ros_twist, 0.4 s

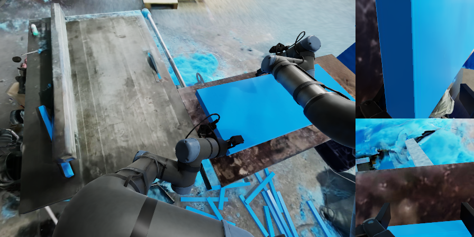R 841 -673 35, 34 3 -94, 7 -100 0, 87. L 435 -298 57, 10 -83 -54, 6 -54 84, 88. Camera 263 70 713, 46 -20 -87, -22 -97 11

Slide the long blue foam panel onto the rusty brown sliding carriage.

right_twist: {linear: {x: 0.009, y: -0.060, z: 0.001}, angular: {x: -0.01, y: -0.09, z: 0.00}}
right_gripper: {position: 0.087}
left_twist: {linear: {x: 0.007, y: -0.060, z: 0.000}, angular: {x: 0.00, y: 0.00, z: 0.00}}
left_gripper: {position: 0.088}
